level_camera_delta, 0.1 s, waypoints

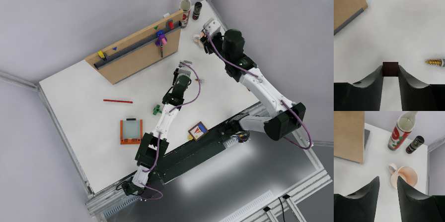R 172 722 425, -52 35 78, 74 -28 61, 29. L 87 892 304, 21 50 84, 97 0 -24, 24. Camera 958, 1 99 12, 100 -1 0

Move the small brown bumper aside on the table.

R501500501501501501501 L499504500500500500476
